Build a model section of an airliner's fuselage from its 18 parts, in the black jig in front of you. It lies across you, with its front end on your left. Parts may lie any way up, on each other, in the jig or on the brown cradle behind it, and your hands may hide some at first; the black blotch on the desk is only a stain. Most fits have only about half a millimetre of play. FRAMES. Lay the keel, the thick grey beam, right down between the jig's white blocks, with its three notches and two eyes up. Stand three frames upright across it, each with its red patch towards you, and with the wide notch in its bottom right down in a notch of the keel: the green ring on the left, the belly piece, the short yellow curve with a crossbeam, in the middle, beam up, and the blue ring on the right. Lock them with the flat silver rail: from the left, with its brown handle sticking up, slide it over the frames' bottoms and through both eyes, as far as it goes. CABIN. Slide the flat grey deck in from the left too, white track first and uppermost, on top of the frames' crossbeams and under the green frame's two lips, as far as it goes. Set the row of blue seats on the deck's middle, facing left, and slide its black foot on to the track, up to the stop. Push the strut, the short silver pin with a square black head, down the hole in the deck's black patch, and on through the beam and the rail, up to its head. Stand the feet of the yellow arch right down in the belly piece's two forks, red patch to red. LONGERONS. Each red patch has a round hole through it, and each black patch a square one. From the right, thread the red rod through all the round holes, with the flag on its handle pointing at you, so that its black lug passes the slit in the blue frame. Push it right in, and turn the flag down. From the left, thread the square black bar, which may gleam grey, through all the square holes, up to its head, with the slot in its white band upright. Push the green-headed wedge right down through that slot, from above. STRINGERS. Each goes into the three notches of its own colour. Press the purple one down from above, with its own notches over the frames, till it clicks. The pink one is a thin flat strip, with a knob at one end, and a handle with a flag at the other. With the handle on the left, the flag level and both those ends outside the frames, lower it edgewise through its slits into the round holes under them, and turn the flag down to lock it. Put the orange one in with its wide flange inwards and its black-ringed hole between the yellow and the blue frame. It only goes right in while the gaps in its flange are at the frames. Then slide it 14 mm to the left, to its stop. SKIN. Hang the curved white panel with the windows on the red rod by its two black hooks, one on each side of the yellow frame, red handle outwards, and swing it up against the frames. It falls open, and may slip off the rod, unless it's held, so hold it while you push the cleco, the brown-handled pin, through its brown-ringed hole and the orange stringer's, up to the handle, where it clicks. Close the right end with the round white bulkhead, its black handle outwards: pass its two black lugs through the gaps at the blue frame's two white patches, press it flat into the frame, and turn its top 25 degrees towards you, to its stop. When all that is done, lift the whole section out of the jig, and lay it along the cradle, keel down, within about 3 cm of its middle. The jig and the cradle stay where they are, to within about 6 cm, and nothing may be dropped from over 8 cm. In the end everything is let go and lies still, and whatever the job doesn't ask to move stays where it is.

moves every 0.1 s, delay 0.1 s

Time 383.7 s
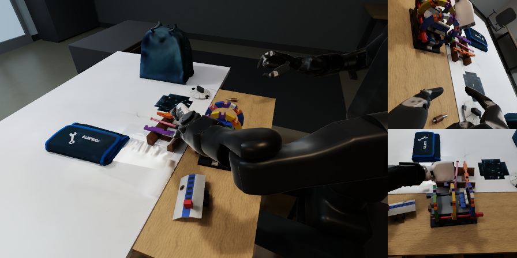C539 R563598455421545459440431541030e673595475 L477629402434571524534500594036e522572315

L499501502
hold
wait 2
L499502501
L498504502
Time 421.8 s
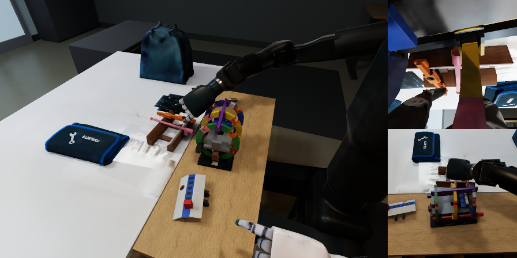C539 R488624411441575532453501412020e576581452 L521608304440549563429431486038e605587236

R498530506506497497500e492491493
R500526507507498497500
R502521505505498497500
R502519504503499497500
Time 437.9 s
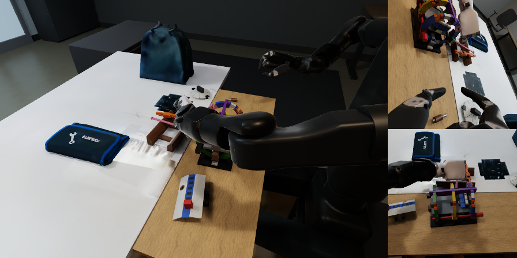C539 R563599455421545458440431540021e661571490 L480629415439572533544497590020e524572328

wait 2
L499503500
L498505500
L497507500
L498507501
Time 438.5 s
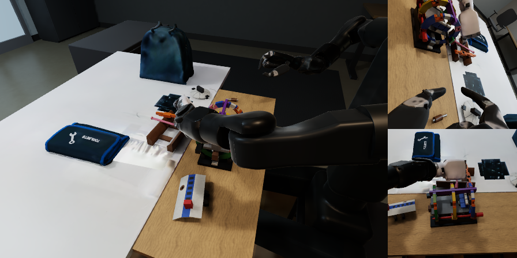C539 R563599455421545458440431540021e661571490 L480629416439572534544496590020e524573329

L498507501
L499507501
L498508500e501498508
L498509500e501498508
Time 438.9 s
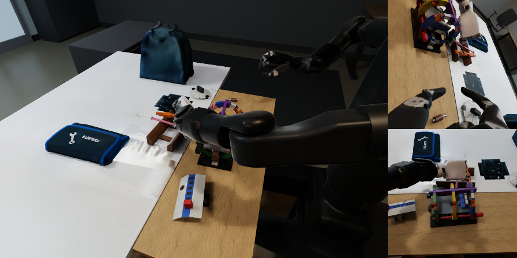C539 R563599455421545458440431540021e661571490 L479631417439572534544494590020e525574331

L497508499
L497505501
L498502501
L499502500
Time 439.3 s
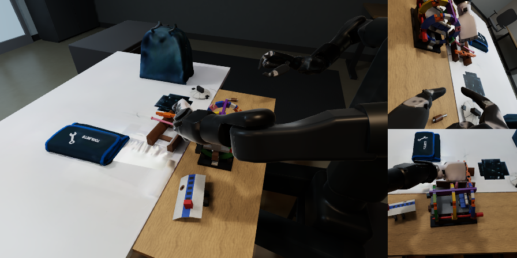C539 R563599455421545458440431540021e661571490 L479633417439572533544496590020e525574333

L499502499
L499502499
L499502498
L500502499
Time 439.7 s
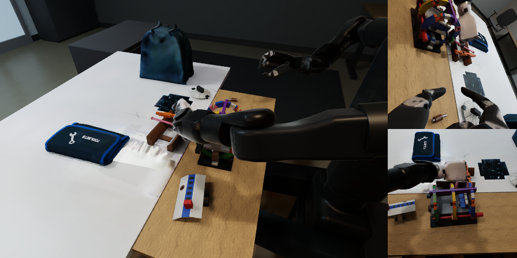C539 R563599455421545458440431540021e661571490 L478633417439571533544496590020e526574334

hold
L500501499499499500481
L500500499499499500481
hold
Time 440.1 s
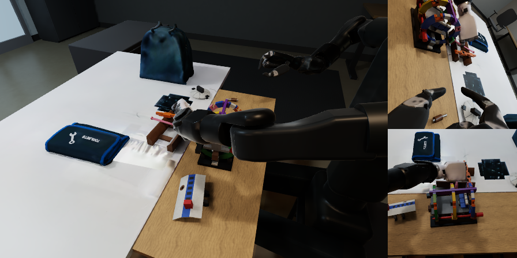C539 R563599455421545458440431540021e661571490 L478634417438572533544497590008e526574334

hold
hold
hold
hold
hold
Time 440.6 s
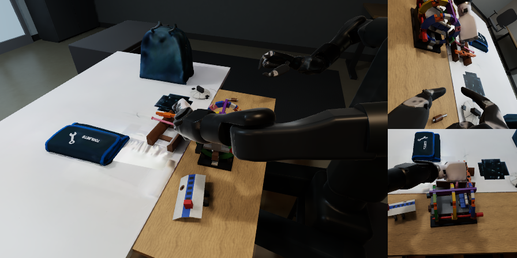C539 R563599455421545458440431540021e661571490 L478634417438572533544497590008e525574334

hold
R494498492500498503505 L500488500
R488496484501496507505 L501475500
R482494476500495511500 L504464498503500498497
R478493472498495512500 L505457496506500496497
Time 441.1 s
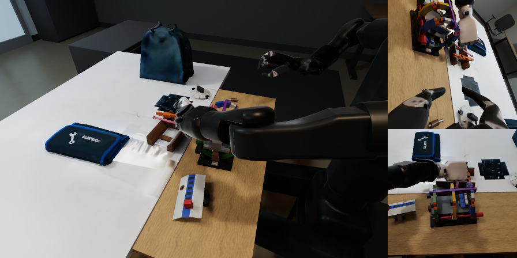C539 R560597451419540456444425536023e659576489 L481628418440573533544495590008e524570331

R482495478498496509500e487536489 L502467494504500496497
R482495477498496510500e486538486 L506474492506500494497
R480494474498496513500 L512475492509500491497
R482497474497495510500 L512479492508501492497e496487480
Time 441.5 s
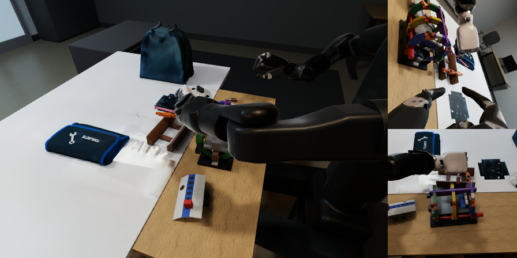C539 R553595442417528451453418533023e652589485 L485616416448575540544483588008e522564323

R480494472497495511500 L511480490508500492497e497488480
R478492470499494513500e473536478 L514479490509500491497
R480493473498495511500e476533478 L513479492509501492497
R479494474497496511500 L512480491509500492497
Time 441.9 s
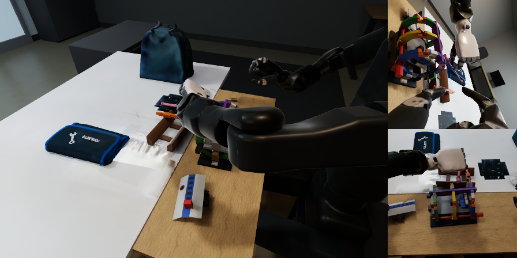C539 R547594433417516446462413531023e644599479 L490610414457576548541470586008e521562316

R478493470498494513500 L515482490510500490497
R480493474498495511500 L513485491509500491497
R480492473498495511500e470521476 L514484490509500490497e501498481
R479492470499494512500e467521472 L518480489511500488497e502499479
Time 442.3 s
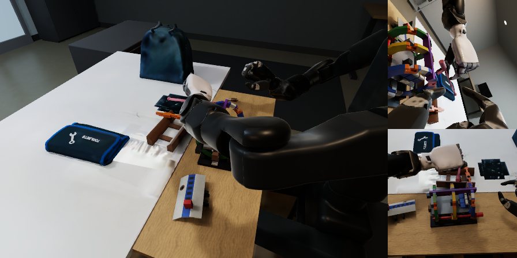C539 R540592422420502440475408530023e633609471 L497603411469575559535452580008e521562308

R479492473498495511500 L522479488513501487497
R482492477498496510500 L521480487513500487497
R489494486499498506500 L521484487513500486497
R494496493 L522484487513500486497
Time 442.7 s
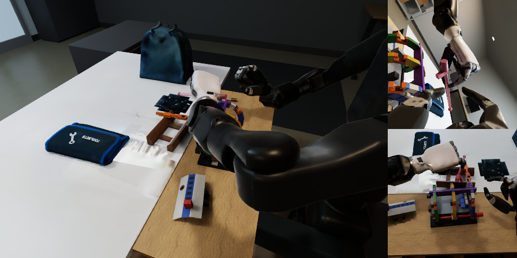C539 R534590414423492436485406531023e624613464 L506594407483568572526433570008e522564300

R499498497 L522486487513500486497
L523487487513500486497
L523489488513500486497
L523491488513500485497
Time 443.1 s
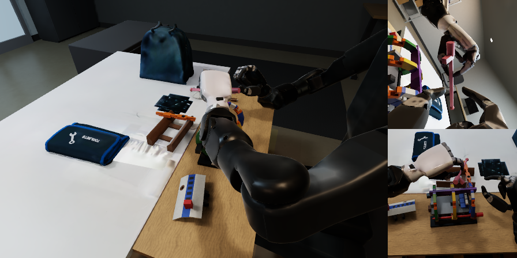C539 R533590414424491436485406531023e623614463 L516588404495556583512418556008e525570294

L522493488513500486497
L519495489511500488497
L514497492508500490497
L511498494507500492497
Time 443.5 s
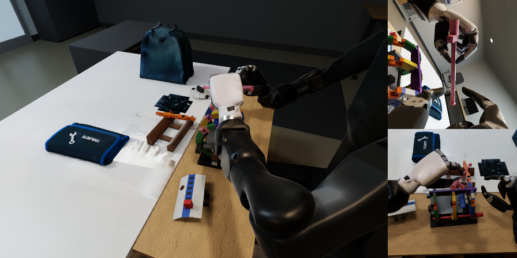C539 R533590414424491436485406531023e623614463 L523585400505543590498410544008e528577289

L510497494506500493497
L509498495505500494497
L508498496505500495497
L504499498504499497497
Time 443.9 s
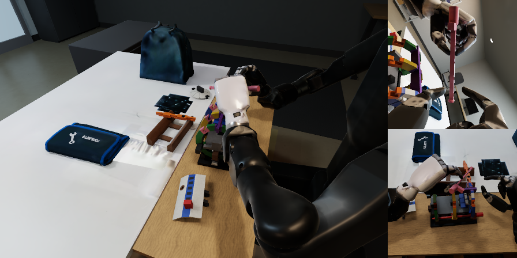C539 R533590414424491436485406531023e623614463 L527585399508537592492408538008e529580288

L504499498503499497497
L505498498504500496497
L507497497505500496497
L505499498504500497497
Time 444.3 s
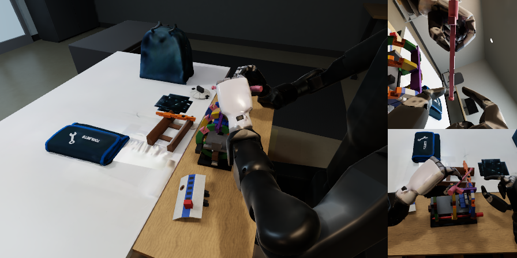C539 R533590414424491436485406531023e623614463 L528584398509533594487407534008e530582287

L503500499e505510499
Le504508499
hold
hold
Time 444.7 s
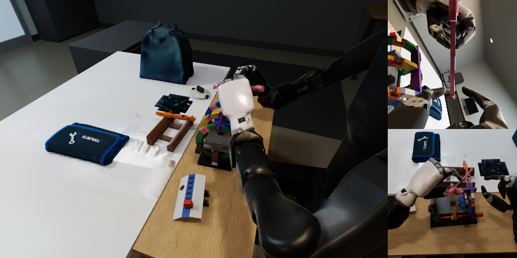C539 R533590414424491436485406531024e623614463 L529584397509530595485406531008e532585287

hold
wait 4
R491499492499500500500
R484499486
R485499486
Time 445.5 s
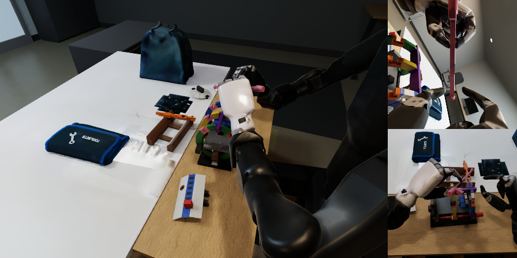C539 R531589412424491436485406531024e621614461 L529584397509530595485406531008e532586287

R487498487
R487498489
R488498488
R489499490
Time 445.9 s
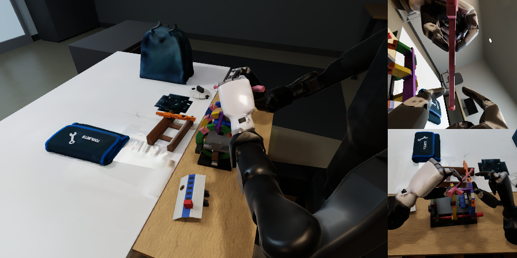C539 R527589408424490436486406532024e616615458 L529584397509530595485406531008e532586287

R491500492
R492500493e494504491
R493500493e495504491
R493499495
